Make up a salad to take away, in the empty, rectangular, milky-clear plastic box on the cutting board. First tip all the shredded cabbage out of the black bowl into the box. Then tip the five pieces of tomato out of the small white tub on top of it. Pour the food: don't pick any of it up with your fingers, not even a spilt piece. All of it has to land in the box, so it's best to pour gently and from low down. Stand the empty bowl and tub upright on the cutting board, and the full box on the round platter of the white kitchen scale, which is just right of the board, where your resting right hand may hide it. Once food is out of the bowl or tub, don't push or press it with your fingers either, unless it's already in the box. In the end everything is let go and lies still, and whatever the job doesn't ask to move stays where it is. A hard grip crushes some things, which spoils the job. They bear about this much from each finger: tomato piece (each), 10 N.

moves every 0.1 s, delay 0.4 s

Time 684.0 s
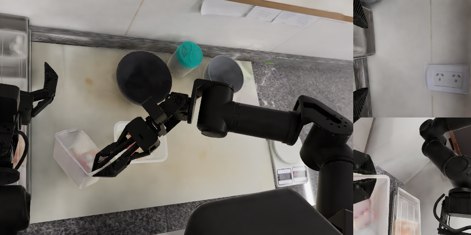C560 R534692273435542437440521577004e650624289 L489675338501524597600499499095e496671191

R498508518517490499497e487487509
R499507515514492499497e489490507
R499505511510494499497e492492505
R499503506506497499497e495495503
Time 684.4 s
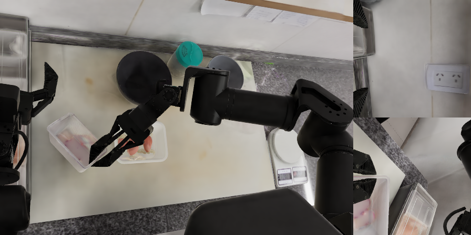C560 R534698280445562444429501570004e644619294 L489675338501524597600499499095e496671191

R499501502e497498501
R500501500
hold
hold
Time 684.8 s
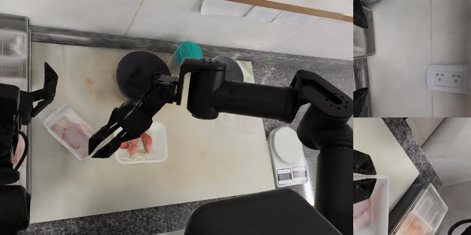C560 R534700286452572451422490562004e640616297 L489675338501524597600499499095e496671191

hold
R500504499
R500506499
R501511499
R500515499501500499497
R500517498
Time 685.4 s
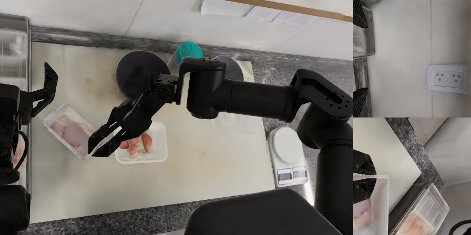C560 R534700287452573451422490562004e640615297 L489675338501524597600499499095e496671191

R500515497
R501510498
R500508499
R500509499
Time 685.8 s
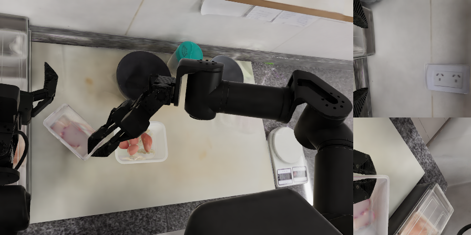C560 R534705287452574452422489561004e639617297 L489675338501524597600499499095e496671191

R500509499
R500507498
R500504499500500499523
R500503498500500499523
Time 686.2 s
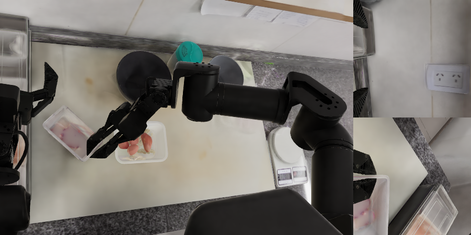C560 R534708287452574452422489561004e638619297 L489675338501524597600499499095e496671191

R500501499500500500519
R500500498500499500508
R501496498
R501492499
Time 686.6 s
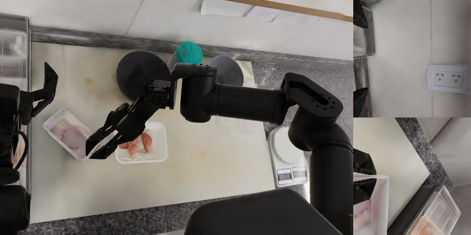C560 R534710287453574452422490562019e637620297 L489675338501524597600499499095e496671191

R501489499
R501488501
R501487500
R501487501
